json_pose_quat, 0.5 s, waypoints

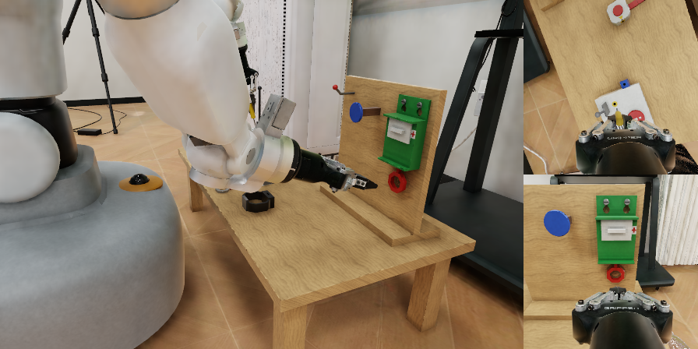R 564 -312 325, 94 -6 -35, -7 -100 0, 0. L 550 231 363, 25 -2 -97, -92 32 -24, 13. Camera 162 -740 559, 37 85 -36, 92 -40 0
{"right": {"position": [0.564, -0.312, 0.325], "rotation": [0.018, 0.820, -0.028, 0.572], "gripper": 0.000}, "left": {"position": [0.550, 0.231, 0.363], "rotation": [0.095, -0.577, 0.807, -0.083], "gripper": 0.013}}

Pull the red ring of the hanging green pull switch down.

{"right": {"rotation": [0.017, 0.820, -0.028, 0.571]}, "left": {"position": [0.557, 0.226, 0.343], "rotation": [0.094, -0.578, 0.806, -0.082], "gripper": 0.000}}
